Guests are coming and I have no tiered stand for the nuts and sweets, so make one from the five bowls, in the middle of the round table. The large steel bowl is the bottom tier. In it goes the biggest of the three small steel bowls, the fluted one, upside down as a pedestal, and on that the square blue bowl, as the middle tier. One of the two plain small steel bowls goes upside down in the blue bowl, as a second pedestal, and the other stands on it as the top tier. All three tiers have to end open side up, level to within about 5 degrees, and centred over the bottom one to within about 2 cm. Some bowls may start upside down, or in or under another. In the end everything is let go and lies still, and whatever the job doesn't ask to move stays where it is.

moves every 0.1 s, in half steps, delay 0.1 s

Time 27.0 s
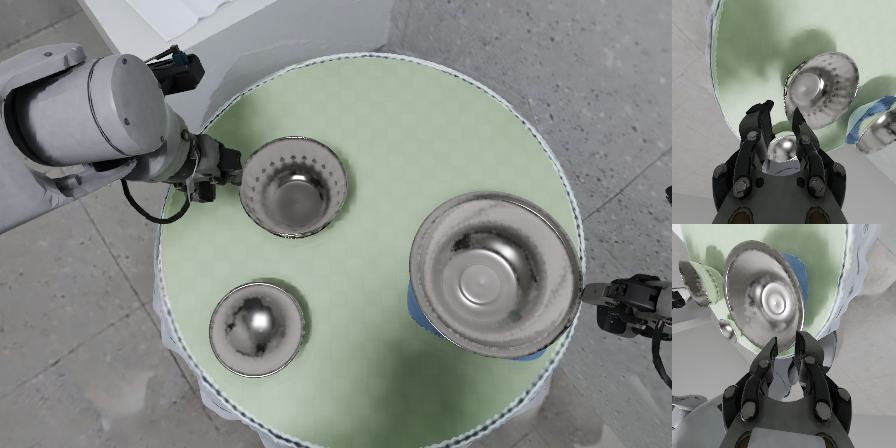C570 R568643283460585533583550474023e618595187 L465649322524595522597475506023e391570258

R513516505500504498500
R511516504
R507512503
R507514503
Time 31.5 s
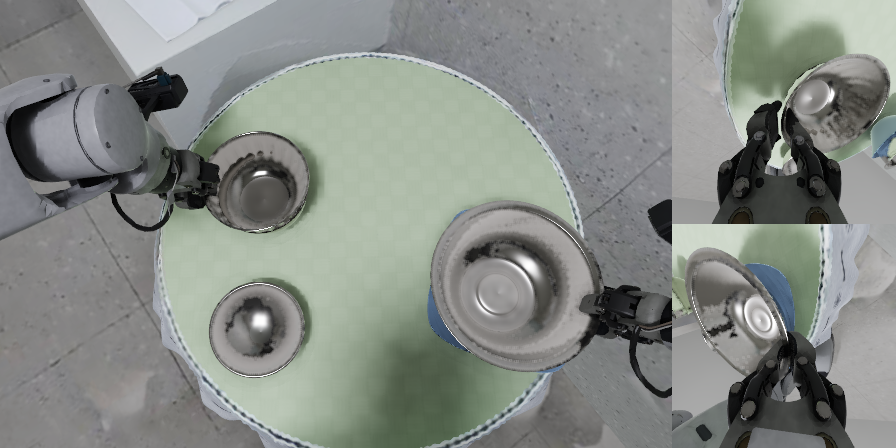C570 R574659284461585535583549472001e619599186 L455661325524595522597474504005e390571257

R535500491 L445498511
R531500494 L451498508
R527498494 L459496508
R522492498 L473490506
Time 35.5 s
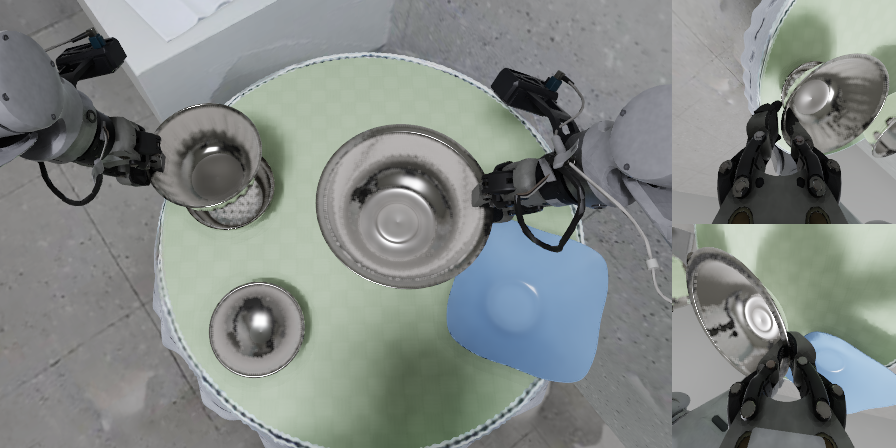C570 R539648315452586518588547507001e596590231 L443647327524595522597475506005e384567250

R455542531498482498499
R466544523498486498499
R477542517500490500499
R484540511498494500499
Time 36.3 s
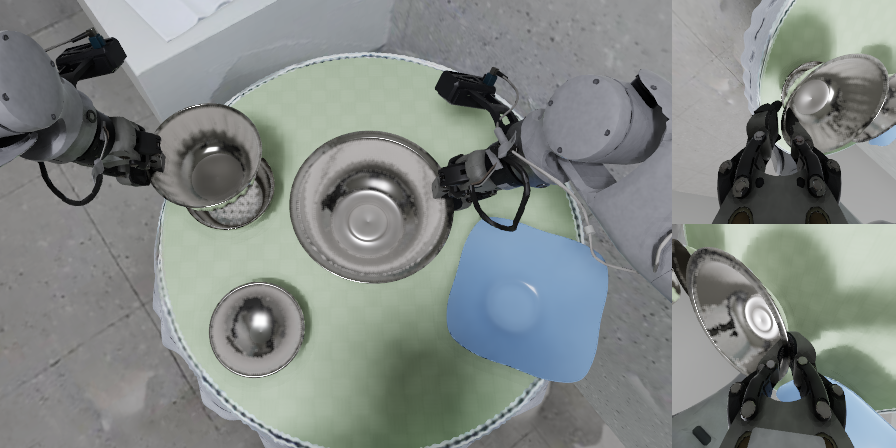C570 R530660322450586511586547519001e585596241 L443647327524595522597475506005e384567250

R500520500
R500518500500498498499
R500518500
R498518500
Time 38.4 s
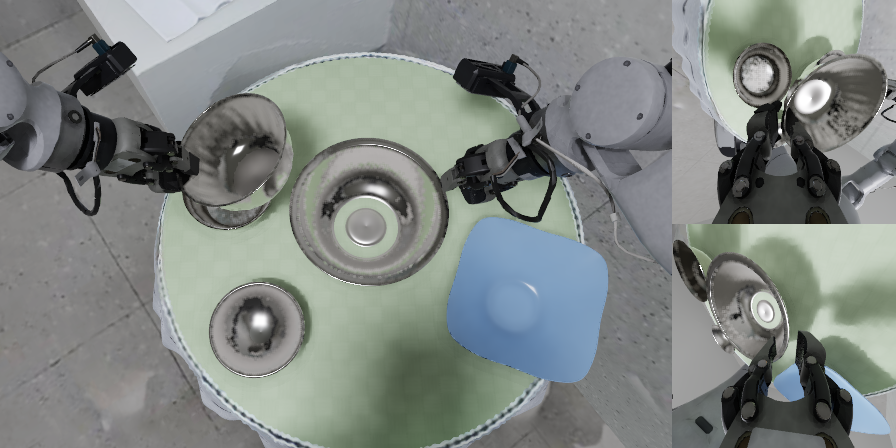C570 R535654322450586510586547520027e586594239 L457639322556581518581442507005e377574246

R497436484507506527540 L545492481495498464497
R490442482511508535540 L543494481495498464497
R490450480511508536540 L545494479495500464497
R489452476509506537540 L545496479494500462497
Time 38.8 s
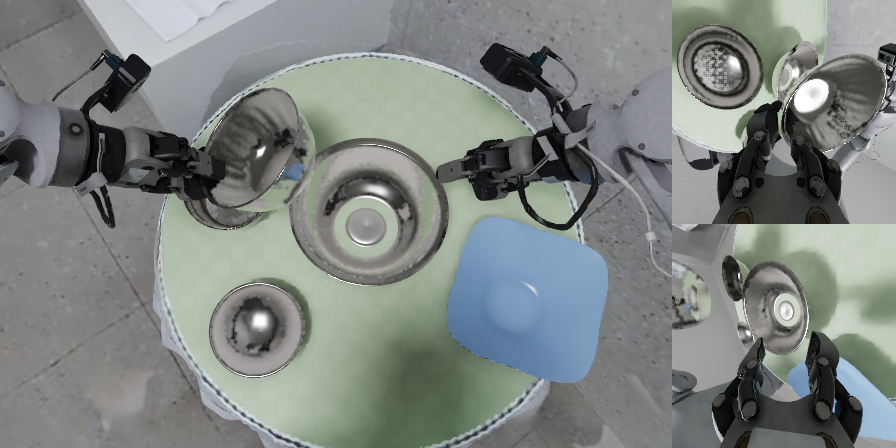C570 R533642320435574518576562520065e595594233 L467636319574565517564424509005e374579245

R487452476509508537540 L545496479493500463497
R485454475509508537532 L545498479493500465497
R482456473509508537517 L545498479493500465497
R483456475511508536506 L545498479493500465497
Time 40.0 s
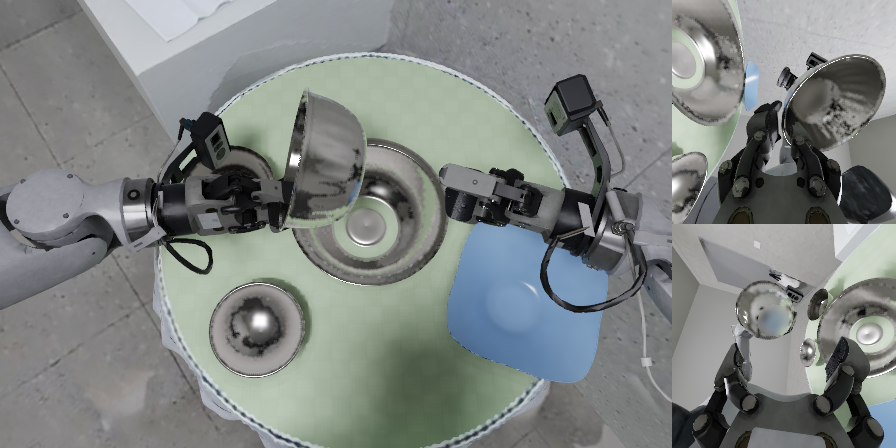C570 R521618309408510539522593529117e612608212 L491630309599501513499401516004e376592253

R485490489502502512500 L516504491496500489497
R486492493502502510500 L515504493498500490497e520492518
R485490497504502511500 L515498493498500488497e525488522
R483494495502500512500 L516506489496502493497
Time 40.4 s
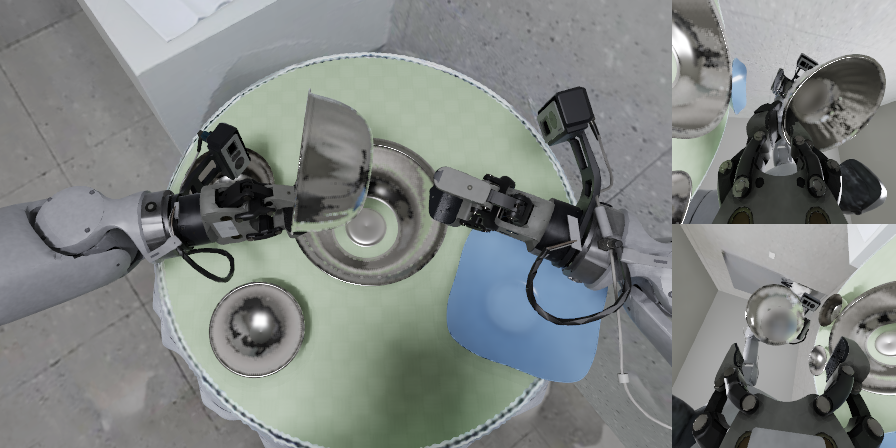C570 R518615308409500542514594531117e612610211 L495629307599490514488402518004e380593256

R485494497502500510500e498520500 L511504494498500492497
R487492495502500510500e498518500 L511502494498500492497
R487492495502502510500 L513502493496502493497
R487494495504502507500 L513500493498502492497e519496514
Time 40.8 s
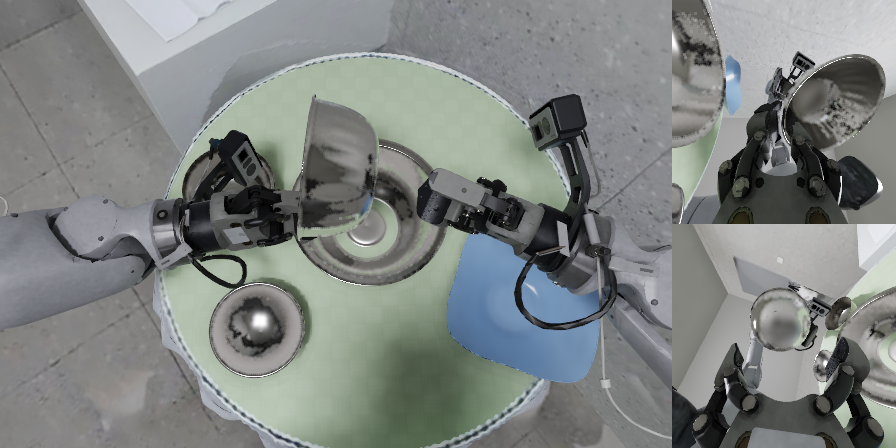C570 R516615307410493543508594532117e611613212 L497629306598485514482403518004e383594259

R487494495504500507500 L511500496499500494497e519494514
R491496498 L505506497
R495496497 L502504498
R498494498
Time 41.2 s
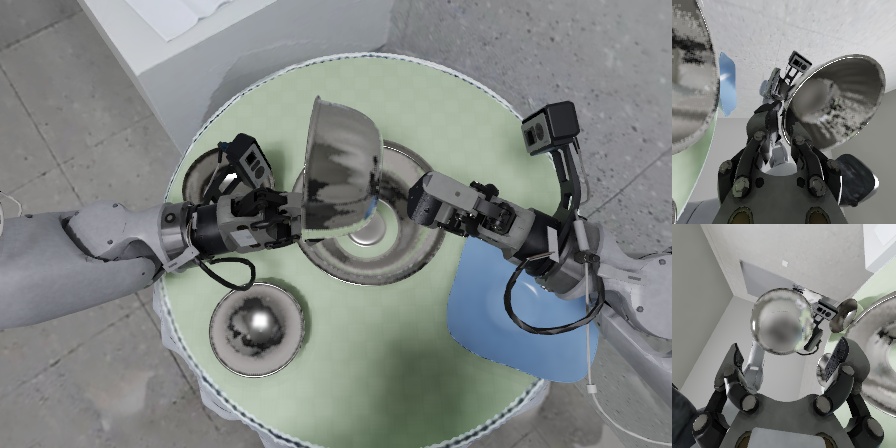C570 R514614307410489543504594533117e611614212 L499628306597481513479404519004e385593261

R500494498
R500496498
R500496498
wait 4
R482496504
R471492506
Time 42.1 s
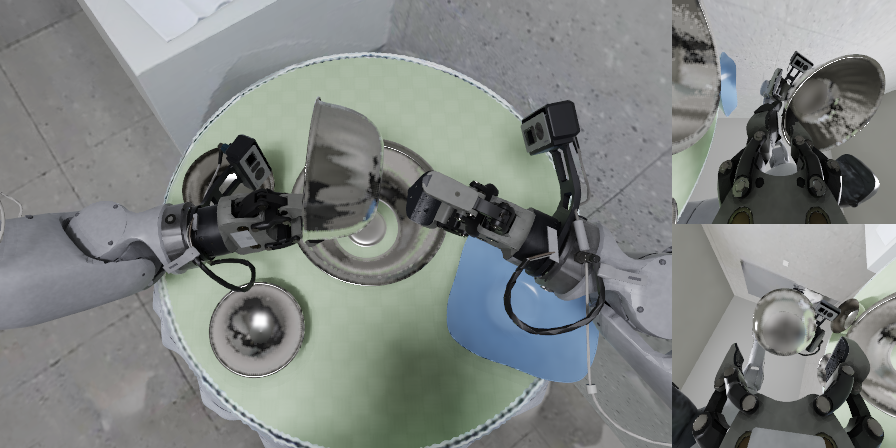C570 R514614307411488543504594534117e611614212 L499629306597481514479404519004e385593261

R468494502
R474496501500496500500
R476498503
R478498504
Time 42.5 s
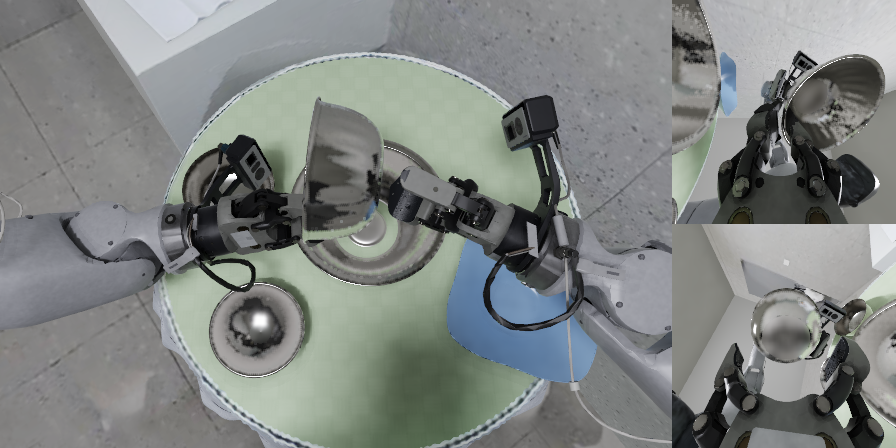C570 R508613307410488542503594533117e609614215 L499629306597481514479404519004e385593261

R483498506
R484500503
R486500503
R486502503
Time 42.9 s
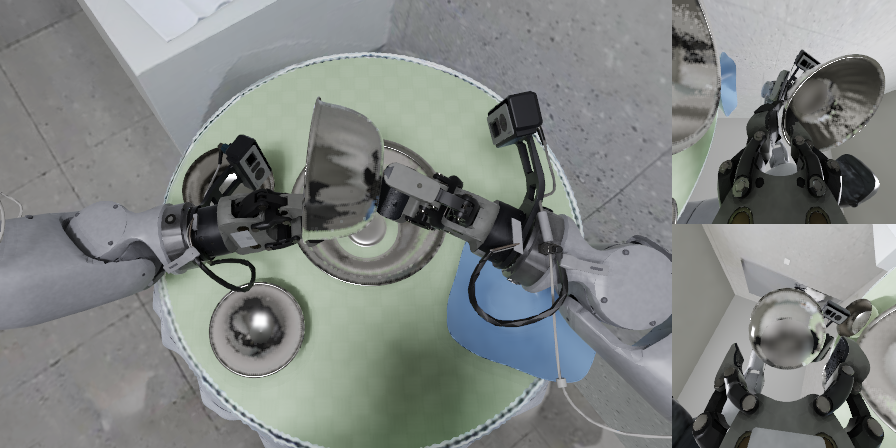C570 R505612308410488542503594533117e608615217 L499629306597481514479404519004e385593261

R488502502
R492502502500500500460
R496502501500500500460
R498502500500500500460
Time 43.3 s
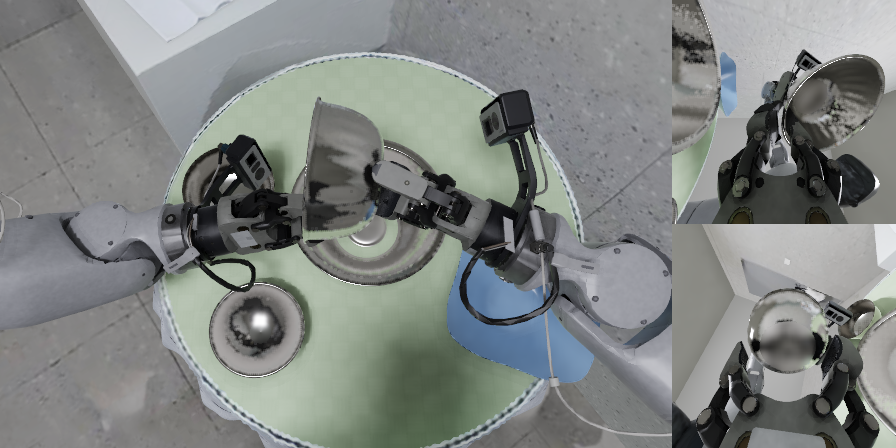C570 R503612308410488542503594533098e608615218 L499629306597481514479404519004e385593261

R498500500500500500460
R498502498500500500460
R498500498500500500460
hold
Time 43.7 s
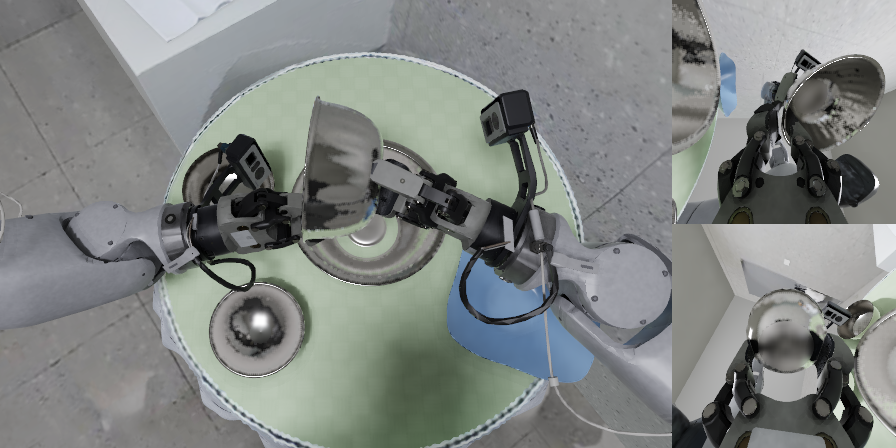C570 R503612309410488542503594533090e607615218 L499629306597481514479404519004e385593261

hold
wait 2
L500500500500500500529
L500500500500500500529
R500500500500500500460 L500500500500500500522
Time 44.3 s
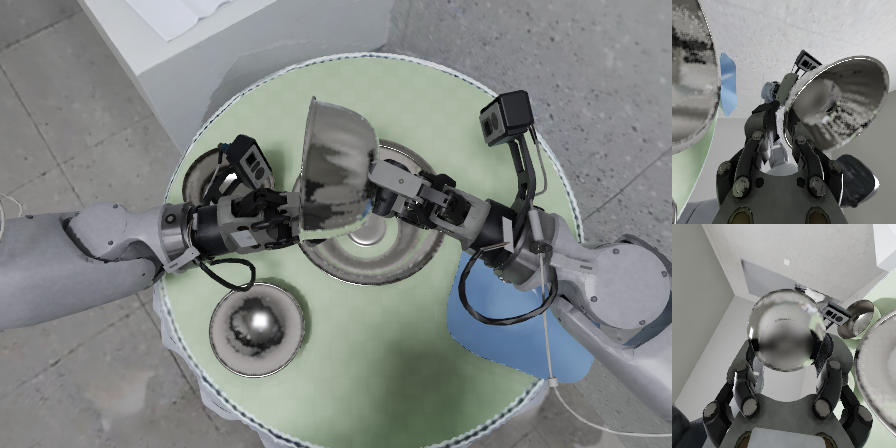C570 R503612308410488542503594533087e607615218 L499629306597481514479404519018e385593261

R502502502500500500460 L500500500500500500506
R502502502500500500460
R502500502500500498460
hold
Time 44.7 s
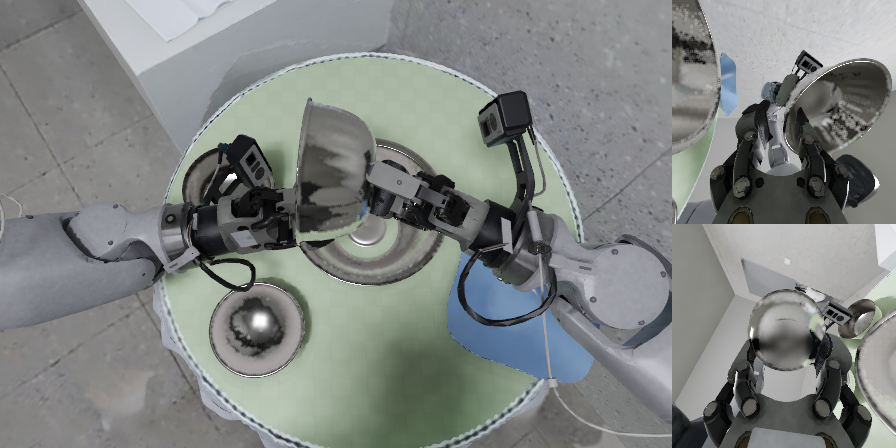C570 R503612308410488542503594533086e607615218 L499629306597482514479404519032e385593261

R507498503 L480504500
R511498502 L461508500
R515500503 L448512504
R517502503 L446510505
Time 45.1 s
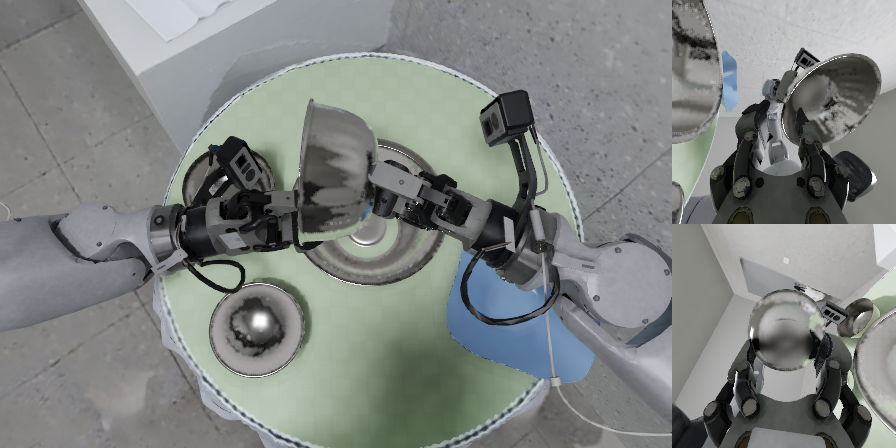C570 R504613308410489541503594533086e608614218 L494629305597481513479404519032e382593259

R522512506500502492490 L443508509500498508500
R524524509499502484490 L441506512499498515500
R519530513497502474490 L446500517500500522500
R513530512495500466490 L450504516500500531500e474466462
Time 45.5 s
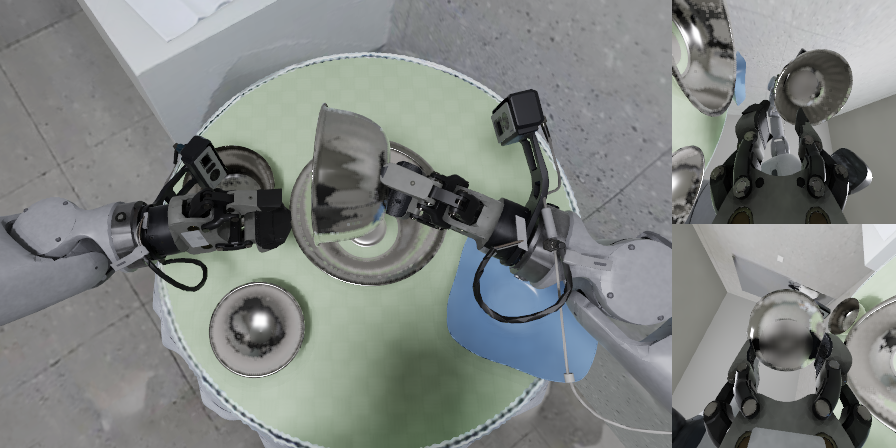C570 R507616309409496542511594532086e608613217 L484632306599490513487403521032e376592253

R508526511497500464490 L451502518502500532500
R506526511498500462490 L453504520502500532500
R502526508498500462490 L453504522500498533500
R500524510497500464490 L453506522500498533500
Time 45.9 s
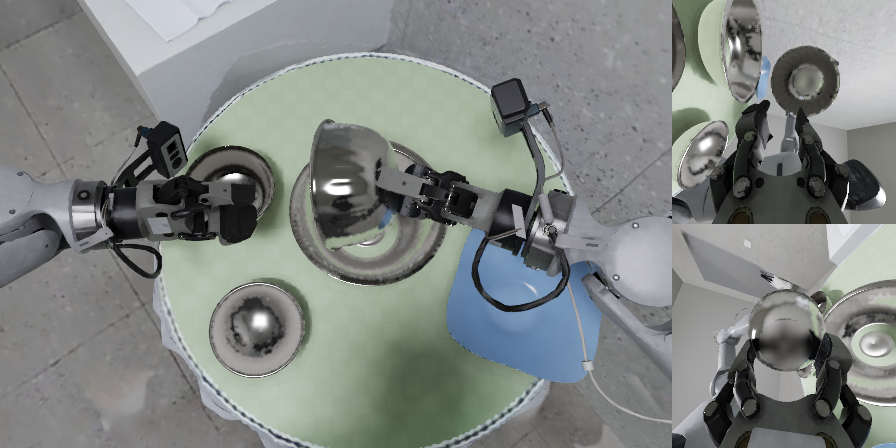C570 R509624311412521542535589529086e608608218 L475635308598514511511403522032e372586246

R498526509497500464490 L453506522500500533500
R496528509496500462490 L455508521500500533500
R495526507496500462490e479478527 L456510523502500532500
R494524509496498462490e475478529 L456512523501500535500
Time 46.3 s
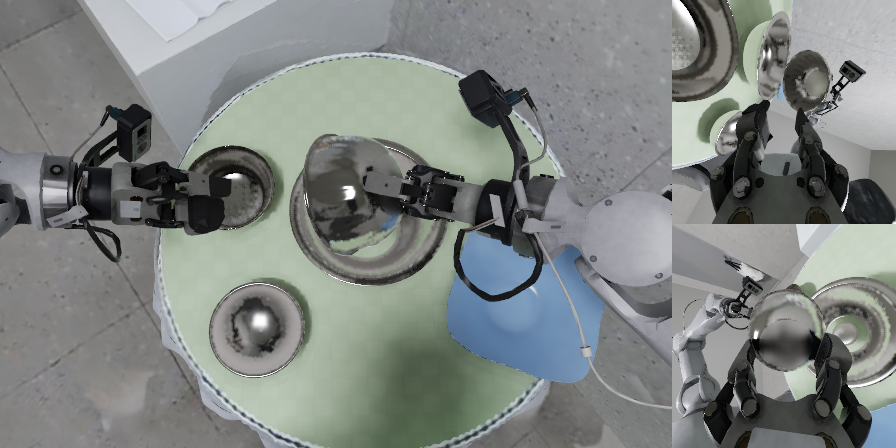C570 R509631313421546541558577526086e605602222 L466638312592537510535409522032e371582243

R492522510497498464490 L458514523501500535500
R492524510499500464490 L459512520500500533500
R493528507496500462490 L459518520501500535500
R493528505496498462490 L459518520501502535500
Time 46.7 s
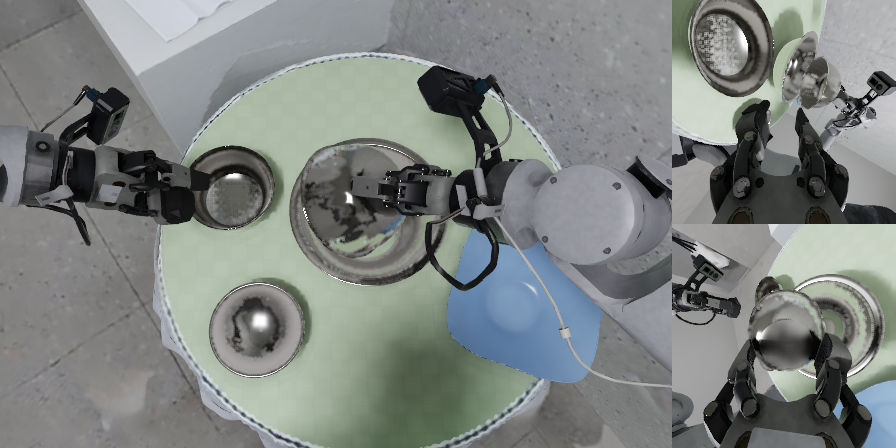C570 R509637315436566540576560524086e600596228 L458642316580559510556420523032e373577243

R493526507496498462490 L461520520499502535500
R493528507496500462490 L461522520499500535500
R493528507496500462490 L463524520499500535500e526480517
R493528505496500462490 L465526519499500535500e529482521
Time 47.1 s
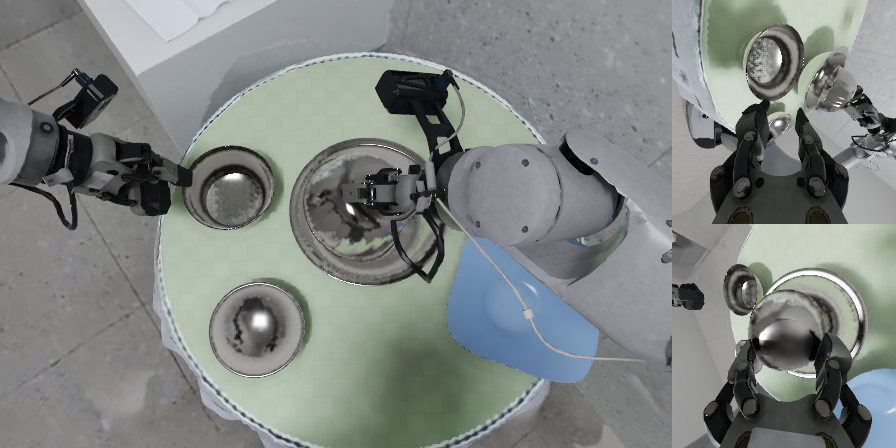C570 R509644316456582537590538523086e591589235 L450647319563578509575437523032e378572246

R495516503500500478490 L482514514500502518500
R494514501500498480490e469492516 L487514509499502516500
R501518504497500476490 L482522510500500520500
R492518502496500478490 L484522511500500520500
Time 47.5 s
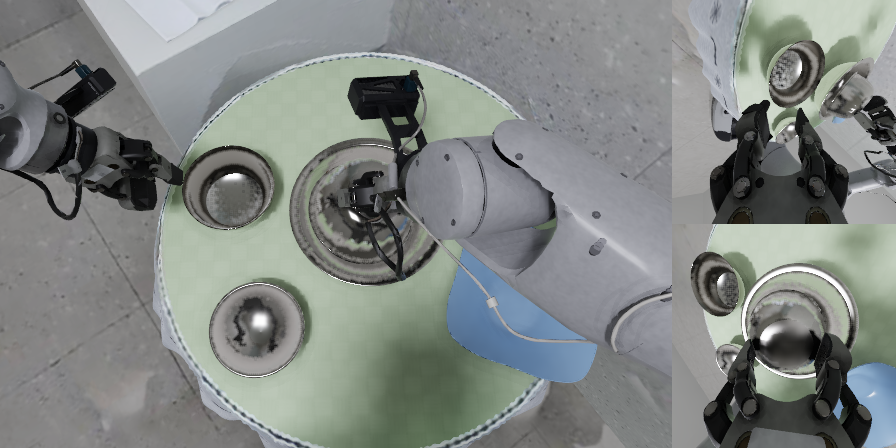C570 R508648317472589536595521523086e583585239 L446651321549587508584451522032e382569249

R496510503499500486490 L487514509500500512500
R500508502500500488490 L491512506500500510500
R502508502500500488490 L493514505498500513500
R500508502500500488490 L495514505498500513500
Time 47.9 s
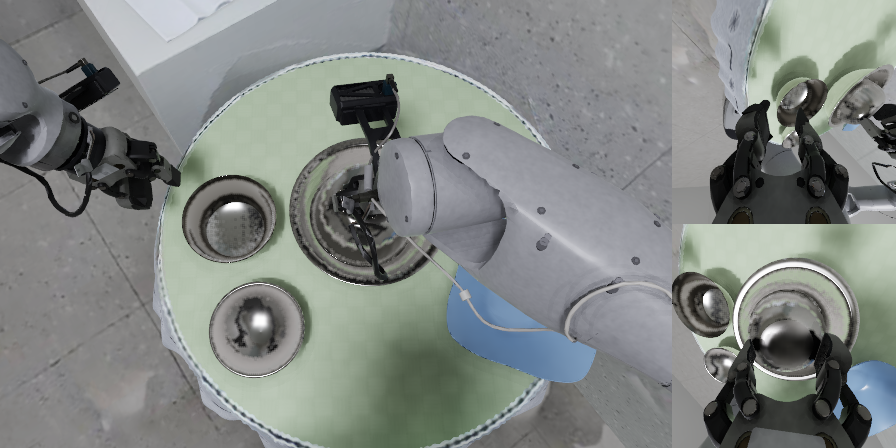C570 R508651317481592534597511523086e577583242 L444654323540591507589459522032e385567251

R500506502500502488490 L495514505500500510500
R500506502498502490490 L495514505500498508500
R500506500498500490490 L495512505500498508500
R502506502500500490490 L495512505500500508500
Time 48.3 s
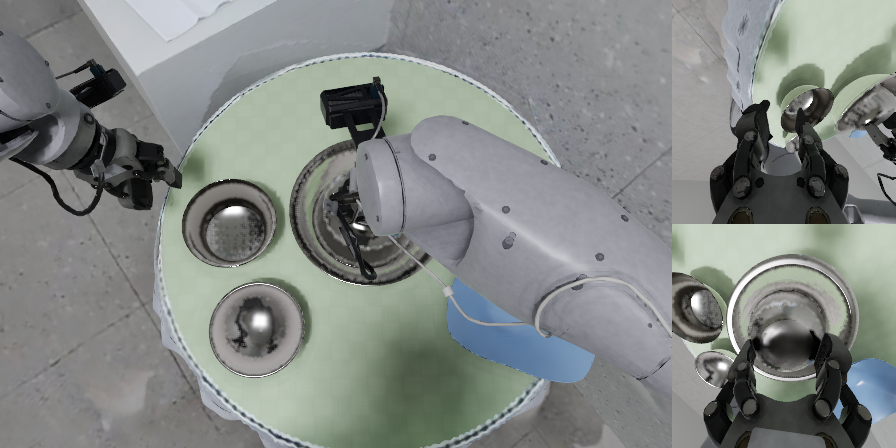C570 R508653317488594533597504523086e573582243 L443656323534594507591466522032e389566253

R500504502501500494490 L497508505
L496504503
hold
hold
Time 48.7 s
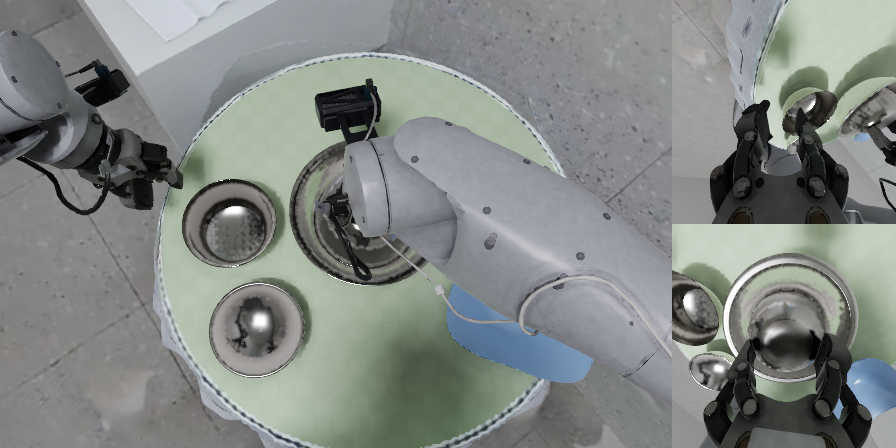C570 R508654317491594533597501523086e571581244 L443658324531595506592468522032e390566254

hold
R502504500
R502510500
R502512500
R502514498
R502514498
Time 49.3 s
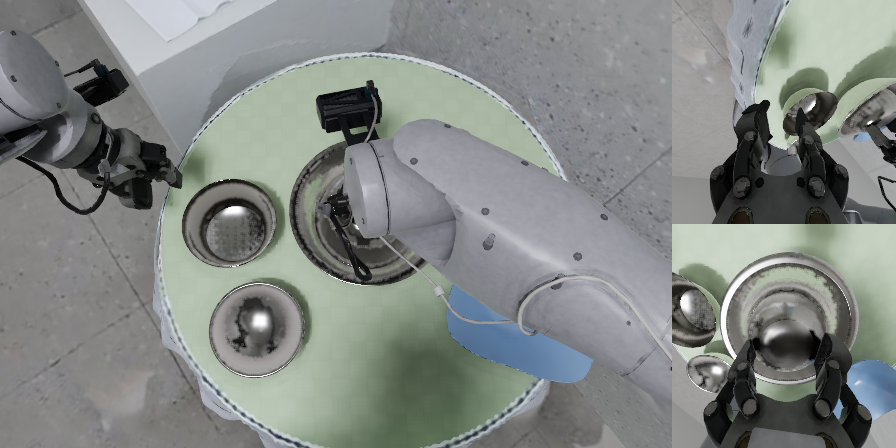C570 R508655317492594534597501523086e571582244 L442658324531595506592468522032e390566254

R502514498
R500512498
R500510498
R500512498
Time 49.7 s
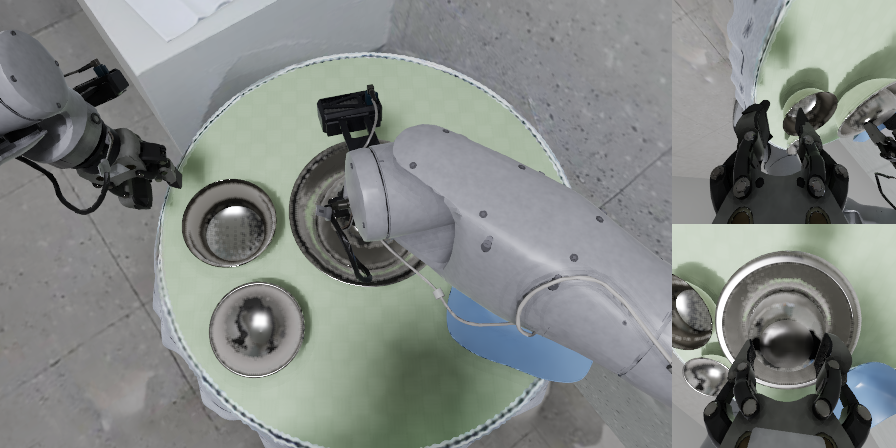C570 R508657318492594534597501523086e571583244 L442658324531595506592468522032e390566254

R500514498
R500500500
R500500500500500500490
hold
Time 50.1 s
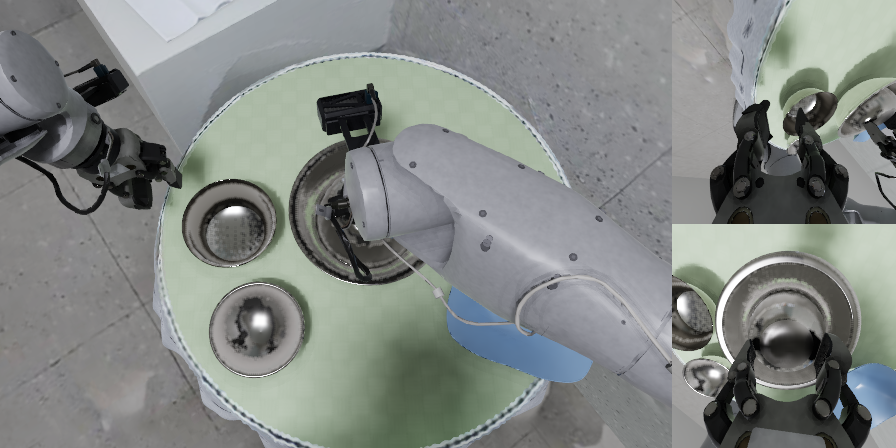C570 R508657318491594534597501523086e571583244 L442658324531595506592468522032e390566254

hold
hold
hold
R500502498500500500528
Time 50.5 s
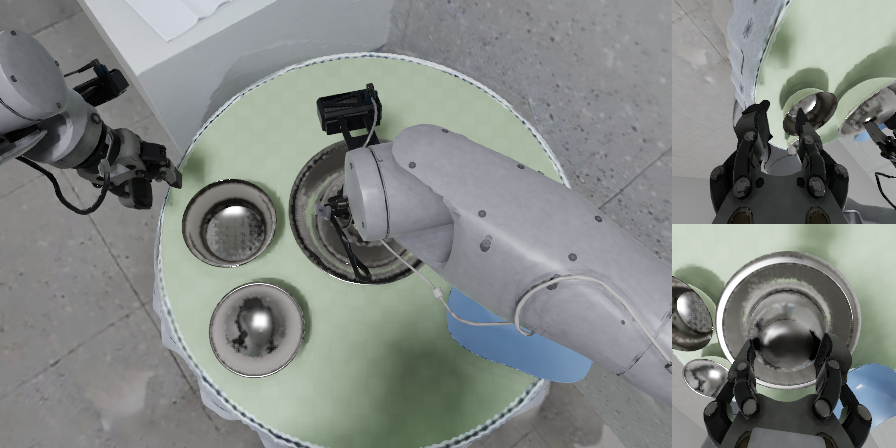C570 R508657318492593535597500523086e571583244 L442658324531595506592468522032e390566254

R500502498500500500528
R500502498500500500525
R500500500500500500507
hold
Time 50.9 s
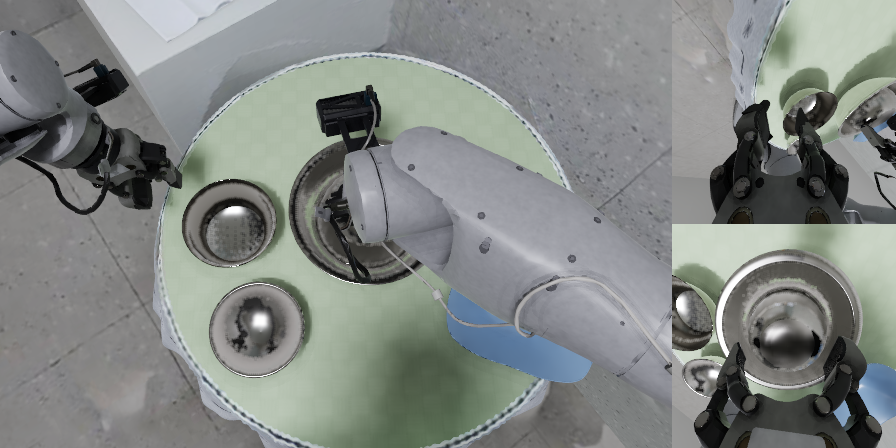C570 R508657318492593535597500523112e571583244 L442658324531595506592468522032e390566254

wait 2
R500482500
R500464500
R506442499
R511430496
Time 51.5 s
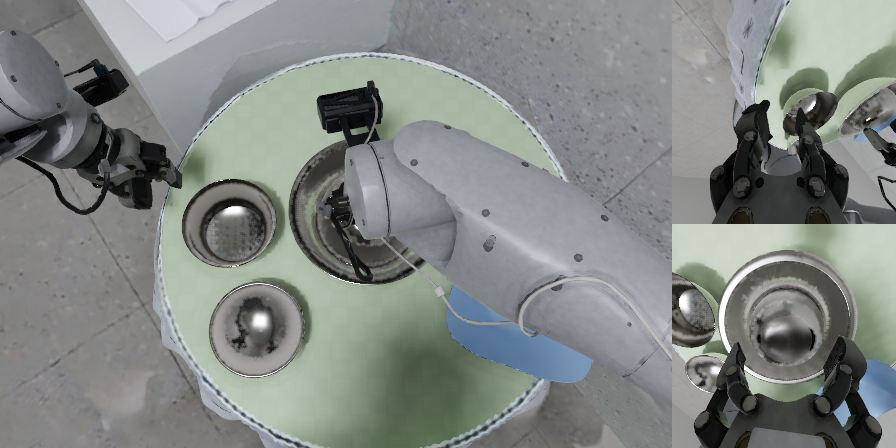C570 R508653317492594534597500523112e572581243 L442658324531595506592468522032e390566254

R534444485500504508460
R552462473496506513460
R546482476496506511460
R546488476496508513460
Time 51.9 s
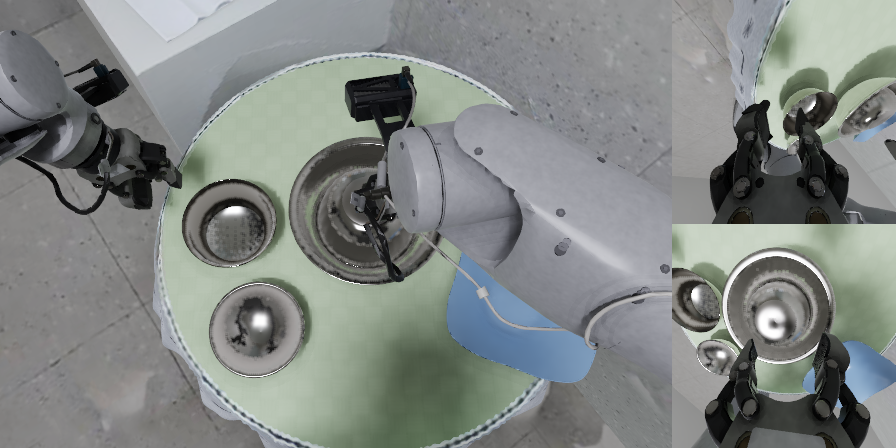C570 R515644314488594533598505520076e580578238 L442658324531595506592468522032e390566254

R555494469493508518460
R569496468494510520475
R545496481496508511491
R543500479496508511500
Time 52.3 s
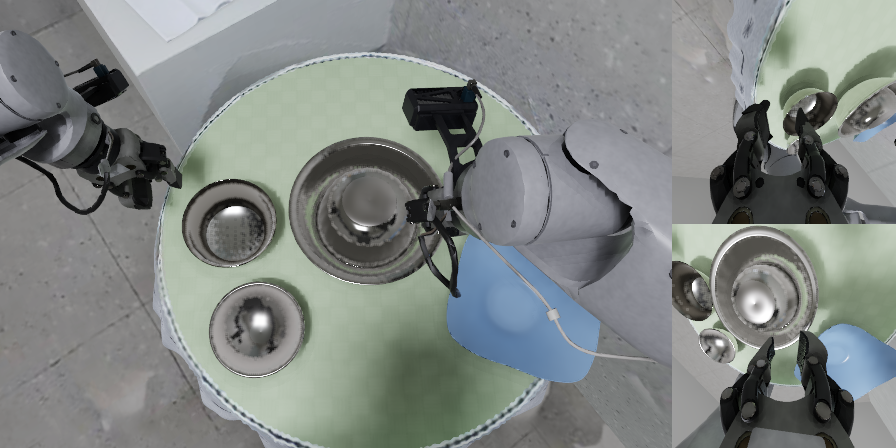C570 R526643308480593530598516514031e592580231 L442658324531595506592468522032e390566254

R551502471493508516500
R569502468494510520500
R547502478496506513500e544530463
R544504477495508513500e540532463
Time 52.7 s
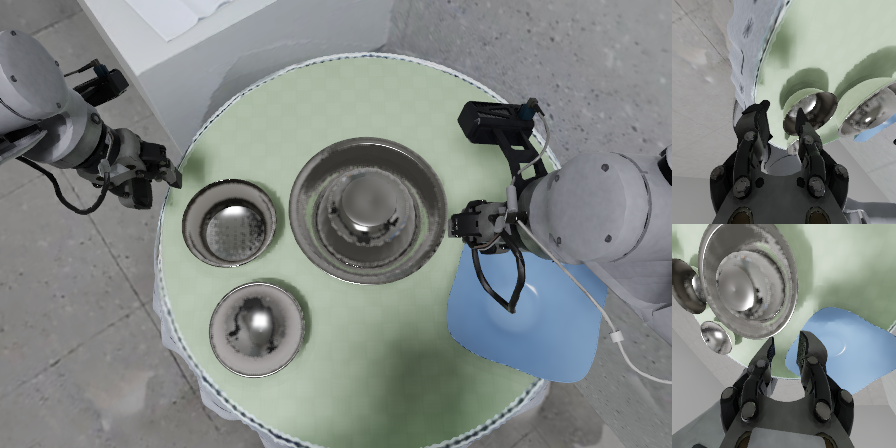C570 R536644303473592528596526508031e601583223 L442658324531595506592468522032e390566254

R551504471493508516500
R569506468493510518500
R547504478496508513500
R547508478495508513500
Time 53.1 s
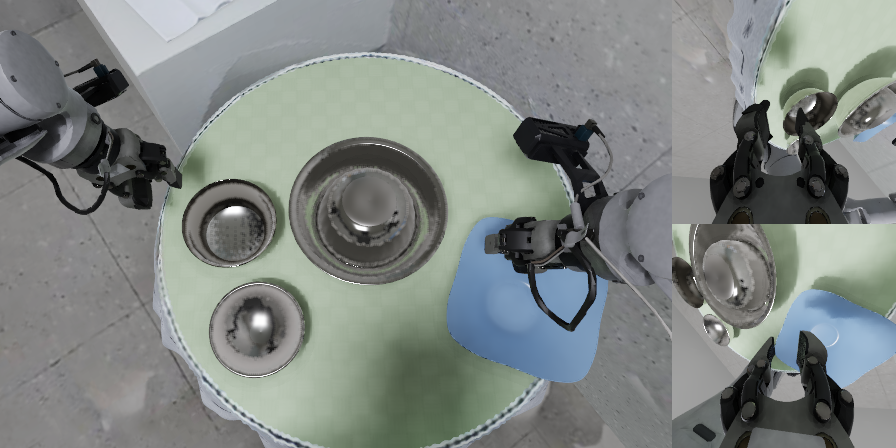C570 R546645298465590526593536502031e609589214 L442658324531595506592468522032e390566254

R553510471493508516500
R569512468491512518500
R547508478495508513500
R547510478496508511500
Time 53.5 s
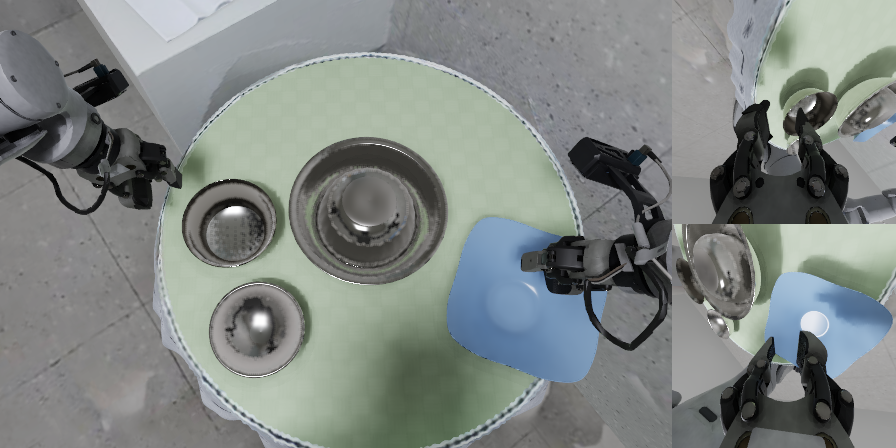C570 R556647293457587524589545496031e614593205 L442658324531595506592468522032e390566254

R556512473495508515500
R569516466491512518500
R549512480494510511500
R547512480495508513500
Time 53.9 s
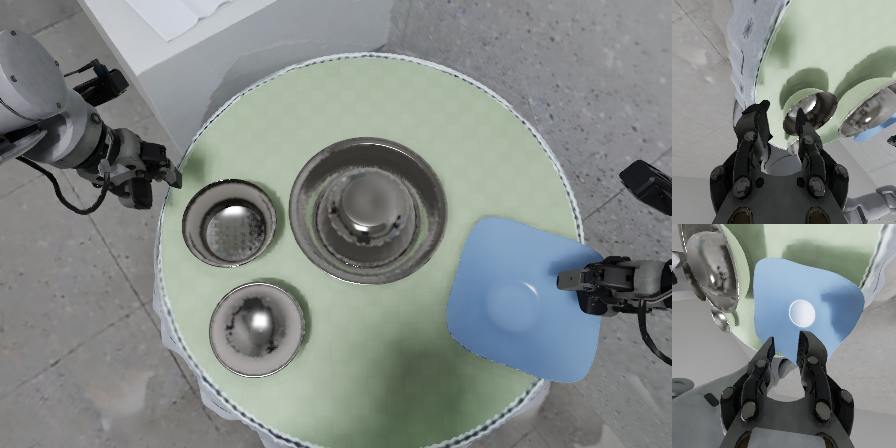C570 R566649288450584523584553489031e617597197 L442658324531595506592468522032e390566254

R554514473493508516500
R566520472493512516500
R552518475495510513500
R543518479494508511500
